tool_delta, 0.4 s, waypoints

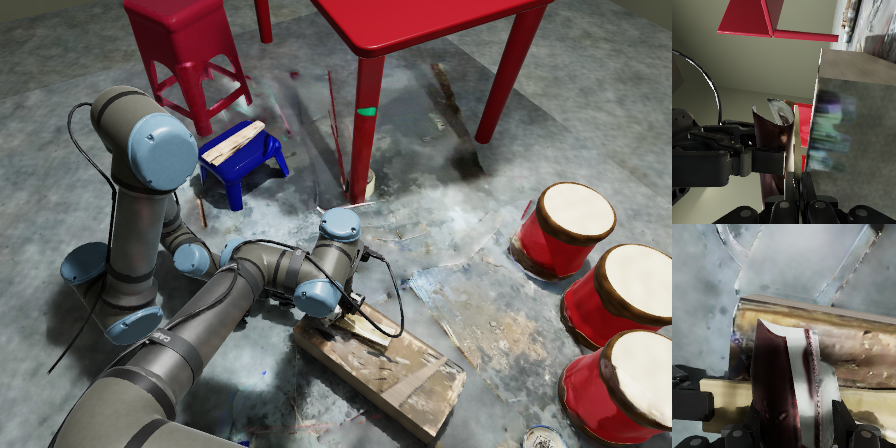R -5 911 416, -2 100 -7, 89 -1 -46, 51. L -74 937 448, 89 -15 -43, 8 98 -18, 5. Camera 1034, 0 81 59, 100 0 0

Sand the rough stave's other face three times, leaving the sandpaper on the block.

R499496500500500500460 L500500500500500500495
